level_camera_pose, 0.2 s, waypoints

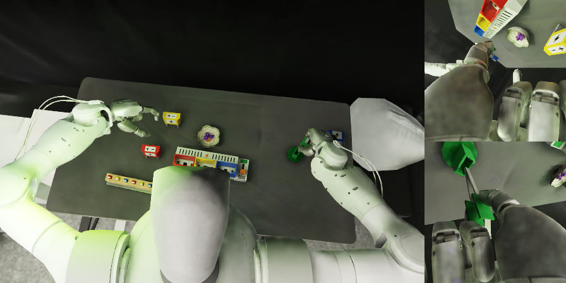R 359 1066 393, -16 98 14, -62 1 -78, 17, tips -48 -78 196, -46 -103 196, -29 -73 101, -9 -77 96, 10 -85 87. L -209 1008 435, 53 82 -21, 37 0 93, 55, tips -51 65 198, -50 130 198, -23 80 98, -2 81 92, 15 86 84. Camera 1199, 1 94 35, 100 -1 0
R590767348484598514438501422017t500500500i500500500m500500500r500500500l500500500 L448752359553582479537500593055t500500500i500500500m500500500r500500500l500500500

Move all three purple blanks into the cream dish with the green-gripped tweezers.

R589770348488597521435508424014 L448752359553582479537500593056i500499500
